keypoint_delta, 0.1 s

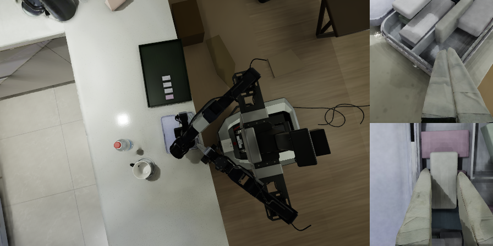R -4 1211 97, -9 89 45, 98 0 19, 21. L 79 1213 -16, -71 40 57, 63 0 78, 0. Camera 1234, 0 100 9, 100 0 0

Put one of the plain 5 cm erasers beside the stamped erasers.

R500500500506500501494500499 L502506497504505500504505501
